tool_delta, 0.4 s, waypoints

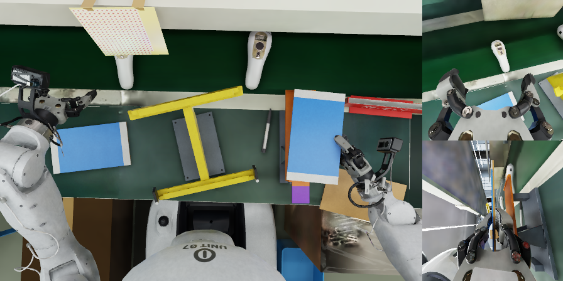R 337 822 27, -56 2 83, 0 100 -2, 6. L -362 748 163, 21 56 80, 97 -1 -25, 120. Camera 962, -1 100 3, 100 1 0

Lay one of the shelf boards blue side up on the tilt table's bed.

R501504523501487499494
